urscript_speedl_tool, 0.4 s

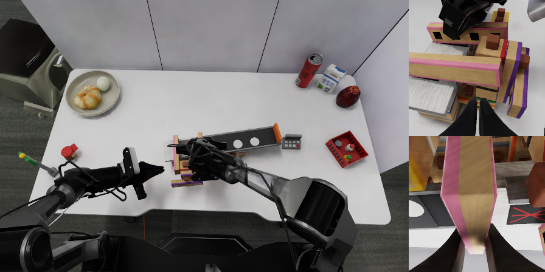R -18 735 306, -4 86 51, -100 1 -9, 15. L -141 722 221, 81 50 30, 35 0 -94, 0. Camera 859, -1 91 42, 100 1 0

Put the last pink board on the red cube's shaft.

speedl(in_tool([0.000, 0.004, 0.001, 0.00, 0.00, 0.00]), a=5) # right
rq_move(255) # right
speedl(in_tool([0.000, 0.000, 0.000, 0.00, 0.00, 0.00]), a=5) # left
rq_move(255) # left
